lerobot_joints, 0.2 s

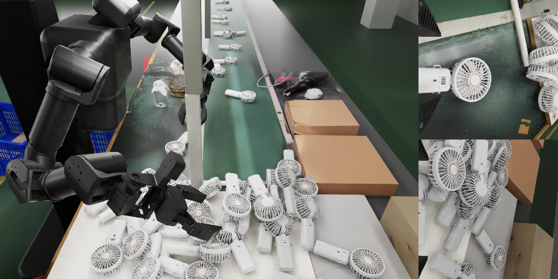R joints 26 -21 -50 -133 -10 53 61, 376 -454 182, 76 30 -58, 36 -93 -1, 108. L joints -44 76 -76 -108 24 -8 -58, 262 176 71, -23 -67 -71, -94 33 -1, 72. Camera 369 -1012 804, -1 83 -56, 100 1 0
{"right_j1.pos": 26.4, "right_j2.pos": -20.7, "right_j3.pos": -49.7, "right_j4.pos": -133.1, "right_j5.pos": -9.5, "right_j6.pos": 52.6, "right_j7.pos": 61.4, "right_grip.pos": 100, "left_j1.pos": -43.9, "left_j2.pos": 76.3, "left_j3.pos": -75.5, "left_j4.pos": -108.2, "left_j5.pos": 24.1, "left_j6.pos": -8.1, "left_j7.pos": -58.4, "left_grip.pos": 66}

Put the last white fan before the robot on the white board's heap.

{"right_j1.pos": 26.4, "right_j2.pos": -20.7, "right_j3.pos": -49.7, "right_j4.pos": -133.1, "right_j5.pos": -9.5, "right_j6.pos": 52.6, "right_j7.pos": 61.4, "right_grip.pos": 100, "left_j1.pos": -43.3, "left_j2.pos": 77.4, "left_j3.pos": -75.9, "left_j4.pos": -107.6, "left_j5.pos": 23.5, "left_j6.pos": -9.9, "left_j7.pos": -58.6, "left_grip.pos": 67}
